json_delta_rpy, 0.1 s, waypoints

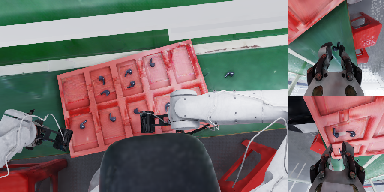R 267 -124 63, 0 0 -100, 100 -6 0, 29. L 263 335 61, -1 0 -100, -92 39 0, 19. Camera 163 -2 1221, 16 -2 -99, -12 -99 0

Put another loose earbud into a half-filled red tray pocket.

{"right": {"position": {"x": 4.1, "y": -50.8, "z": 0.0}, "rotation": {"roll": -0.1, "pitch": 0.0, "yaw": -13.0}, "grip": 0.32}, "left": {"position": {"x": -4.7, "y": -39.7, "z": 10.0}, "rotation": {"roll": -0.1, "pitch": -0.5, "yaw": 8.4}, "grip": 0.07}}
